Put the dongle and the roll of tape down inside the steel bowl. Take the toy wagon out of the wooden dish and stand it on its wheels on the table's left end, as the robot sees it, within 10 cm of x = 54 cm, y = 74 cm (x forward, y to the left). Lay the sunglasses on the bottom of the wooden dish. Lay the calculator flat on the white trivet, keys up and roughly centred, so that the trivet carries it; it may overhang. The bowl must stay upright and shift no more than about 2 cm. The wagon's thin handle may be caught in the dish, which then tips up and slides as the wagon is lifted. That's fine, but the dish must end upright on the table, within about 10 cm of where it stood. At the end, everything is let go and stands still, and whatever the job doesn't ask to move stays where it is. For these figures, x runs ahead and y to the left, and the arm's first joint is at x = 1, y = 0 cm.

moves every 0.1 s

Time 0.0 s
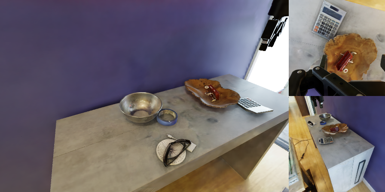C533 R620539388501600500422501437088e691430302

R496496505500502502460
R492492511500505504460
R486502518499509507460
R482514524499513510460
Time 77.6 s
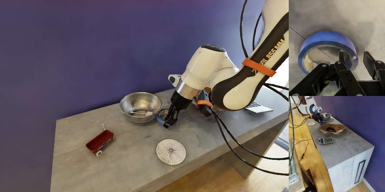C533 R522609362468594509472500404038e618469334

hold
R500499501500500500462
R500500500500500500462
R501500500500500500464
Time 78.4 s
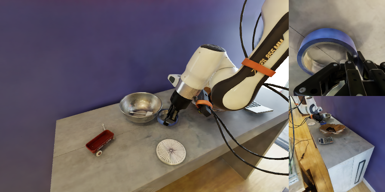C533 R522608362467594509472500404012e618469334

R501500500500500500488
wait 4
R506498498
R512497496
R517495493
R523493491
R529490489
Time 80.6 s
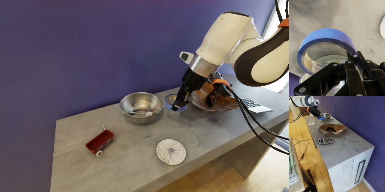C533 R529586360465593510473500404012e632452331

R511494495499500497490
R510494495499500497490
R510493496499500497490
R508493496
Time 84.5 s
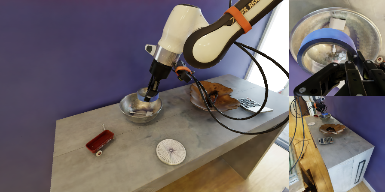C533 R500583371466594503490500400012e622468341

R471537511500491499490
R480533507500493499490
R487531504500494499490
R492526503500495499490
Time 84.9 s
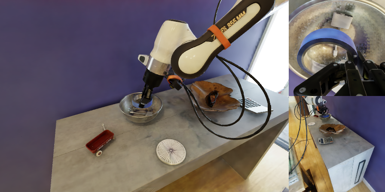C533 R495593373466594501494499400012e617479343

R495522502500495499490
R497517502501496500490
R497514502501496500490
R497512502501496500490
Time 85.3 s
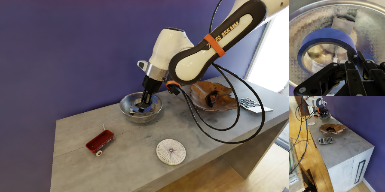C533 R495599373467594500495499400012e615483344

R497510502501496500490
R497510501501496501490
R498508501501496501490
R498508501502496501490
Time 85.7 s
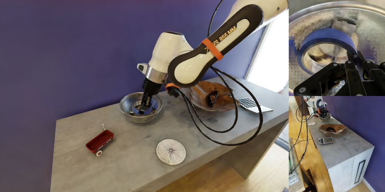C533 R495601373467594500495498400012e615485345

R497508502502497501490
R497507502502497501490
R496505502502497501490
R496503502502497501490
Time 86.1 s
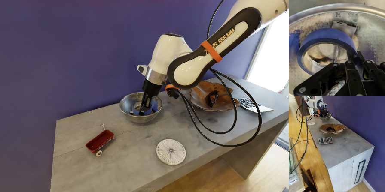C533 R495603373467594500495498400012e614486345

R497502502502497501516
R498502501502497501516
R498502501502497501516
R498502501502497501507
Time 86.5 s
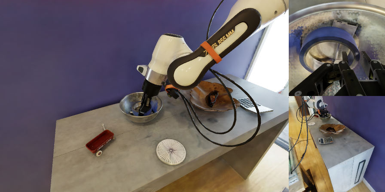C533 R494603373467594500497499400028e614487345

R498502501
hold
hold
hold
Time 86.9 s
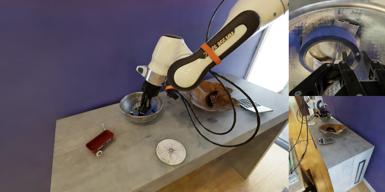C533 R494604373466594501498500400028e614487345

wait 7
R502491499
R504483499
R505469500
R507457500501500499500
R515450498502500496510
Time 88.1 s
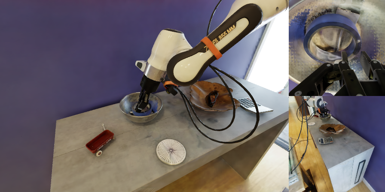C533 R491597375463593501498501400029e615484345

R524449496503501494510
R540458494504502491508
R553468494506503489500
R565481494507504488500
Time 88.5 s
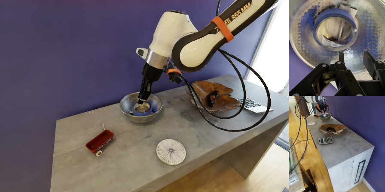C533 R496586375466594505500506400038e619474342

R570489493508505487500
R573493493508506488500
R572493494508506489500
R571492495508506490500
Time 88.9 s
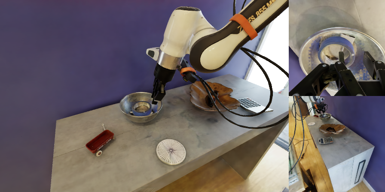C533 R511586374477596514500514401038e623464337

R569490495508506491500
R568489495508506492500
R567489495508506493500
R566489494508506494500
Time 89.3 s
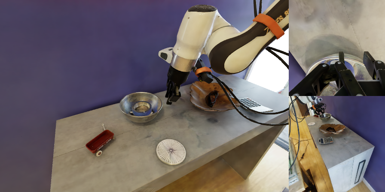C533 R527586374486596522500523403038e627457332

R566489494508506494500
R565490494507506494500
R564489494507506494500
R564489494507506495500
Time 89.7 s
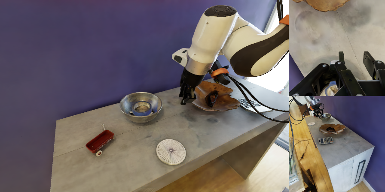C533 R542586374493595531501531405038e632451327

R564489494507506494500
R564489493507506494500
R564489493507506494500
R565488494508507494500
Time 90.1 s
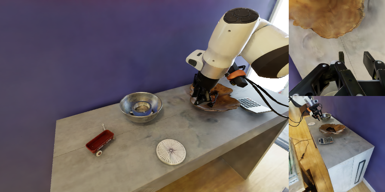C533 R556586373499592538502538408038e637446323

R565488494508507493500
R565487494508507493500
R564487494508507493500
R564487495508507494500
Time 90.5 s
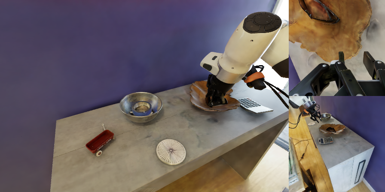C533 R571586373507589546503545411038e642442321

R564487495508507494500
R563487495509506494500
R563487494509506494500
R562487494509506494500
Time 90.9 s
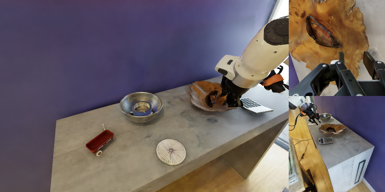C533 R586586372515584552506552415038e647439320

R562488494509506495500
R561488495509506495500
R561488495509506495500
R561488496509506495500
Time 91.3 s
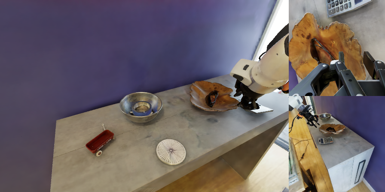C533 R602585372522578559508558419038e651437320

R560488496509505495500
R560490495509505495500
R559492495510505496500
R558496495510505496500
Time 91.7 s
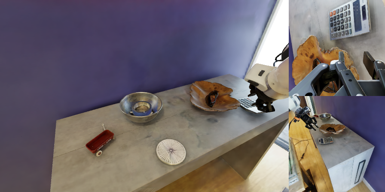C533 R617586372529571564511564424038e654435319

R556500495510504495500
R541498496508504497500
R537501496508504497500
R533503498509503497500
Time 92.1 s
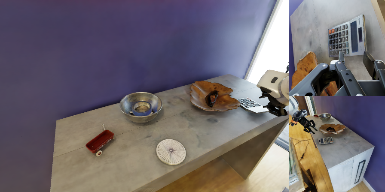C533 R628588371533566567513567427038e654436319

R532505499509503497500
R526504499508503498500
R522504500507503499500
R519502501507503499500
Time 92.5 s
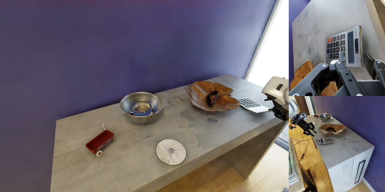C533 R634591370536562569515570430038e649438318

R518502501507503499500
R517501501506502499500
R516500501506502499500
R513498501506502500500
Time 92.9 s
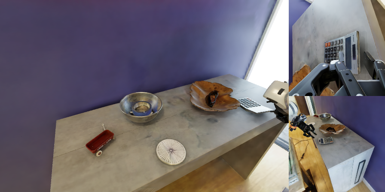C533 R637593370538560570516571431038e646439317

R512498501506502500500
R512498501506502501500
R512498502506502500500
R510497502505502501500
